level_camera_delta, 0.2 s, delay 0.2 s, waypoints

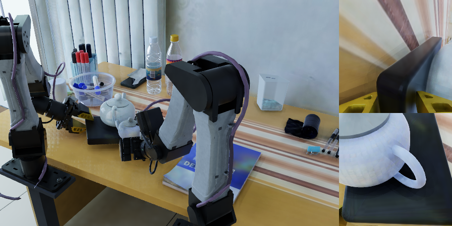R -73 604 813, -29 56 78, 95 9 29, 92. L -263 606 951, 82 53 20, 50 -84 19, 31. Camera 639, 0 51 86, 100 -1 0

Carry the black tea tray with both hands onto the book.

R505485505509500490459 L504482505510502493495
